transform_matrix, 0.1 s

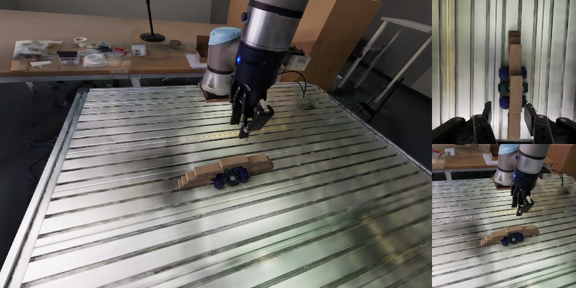R 429 -103 170, 0 0 -100, 100 2 0, 45. Camera 688 -270 415, -64 29 -72, 29 95 12
matrix: -0.021 1.000 0.002 0.429 1.000 0.021 -0.005 -0.103 -0.005 0.002 -1.000 0.170; gripper: 0.045

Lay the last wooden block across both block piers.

done
